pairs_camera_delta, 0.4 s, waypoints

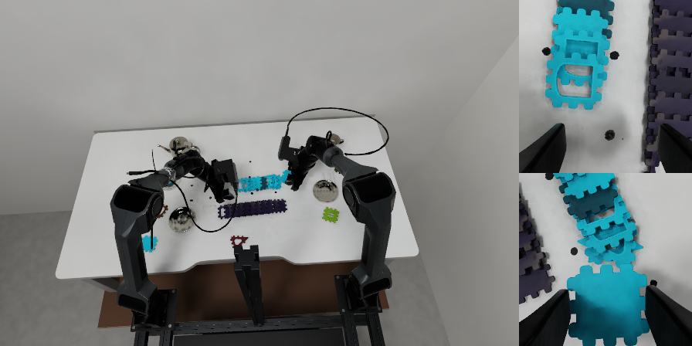R 106 10 1093, -34 39 86, 23 -85 48, 52. L -107 54 1099, 46 41 78, 19 82 -54, 66. Camera 1024, -2 -52 -86

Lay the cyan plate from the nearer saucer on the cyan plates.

R: position x=-121 y=+1 z=+17 rotation rx=-1.3 ry=-5.3 rz=-18.0 grip=-11 | L: position x=-116 y=+56 z=-47 rotation rx=-1.5 ry=-18.6 rz=-23.2 grip=+5
